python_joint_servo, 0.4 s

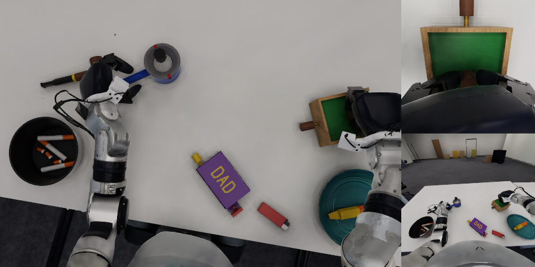R joints -63 -50 109 64 12 -23 -11, 412 -271 65, 6 4 -100, 90 43 7, 18, tips -19 67 118, -19 101 118, -53 46 56. L joints -20 7 11 22 48 44 -13, 394 213 27, 39 -55 -73, 80 59 -2, 31, tips 8 64 124, 14 110 122, 51 52 62. Camera 234 20 751, 10 2 -99, 22 -98 0
right.servo_j([-1.105, -0.871, 1.908, 1.113, 0.217, -0.406, -0.188])
right.gripper.move(0.018)
right.move_thumb(-0.019, 0.067, 0.118)
right.move_index(-0.019, 0.101, 0.118)
right.move_middle(-0.053, 0.046, 0.056)
left.servo_j([-0.342, 0.122, 0.191, 0.377, 0.840, 0.764, -0.223])
left.gripper.move(0.031)
left.move_thumb(0.008, 0.064, 0.124)
left.move_index(0.014, 0.110, 0.122)
left.move_middle(0.051, 0.052, 0.062)

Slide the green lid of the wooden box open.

right.servo_j([-1.149, -0.929, 1.915, 0.892, 0.216, -0.235, -0.197])
right.gripper.move(0.000)
left.servo_j([-0.331, 0.136, 0.170, 0.293, 0.868, 0.815, -0.294])
left.gripper.move(0.039)
